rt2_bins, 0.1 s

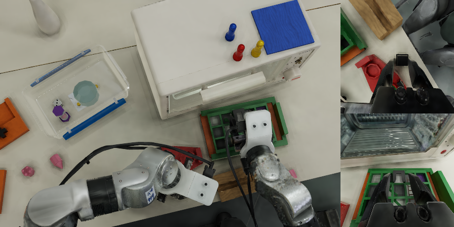R 308 -174 31, 86 -1 -50, -1 -100 0, 35. L 187 -29 17, -21 -31 -93, -82 57 0, 25. Camera 142 16 819, 25 -5 -97, -21 -98 0

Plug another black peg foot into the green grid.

0 128 128 130 128 128 128 143 128 128 128 128 128 128 255
